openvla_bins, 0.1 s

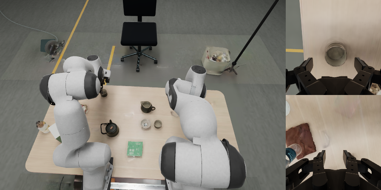R 256 59 1029, -1 55 84, -32 79 -52, 38. L -316 -52 1276, -1 55 84, -1 84 -55, 85. Camera 1121, 1 -55 -84

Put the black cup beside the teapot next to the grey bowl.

128 128 128 128 128 128 113 128 128 128 128 128 128 255
